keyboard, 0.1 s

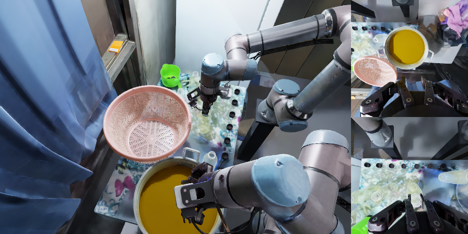R 140 836 580, 3 100 2, -26 3 -97, 28. L 19 593 146, -49 86 14, -27 0 -96, 52. Camera 1036, 0 84 55, 100 0 0

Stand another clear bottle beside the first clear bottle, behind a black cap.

R> d6 f7 s23 e1 j1 x28 L> x1
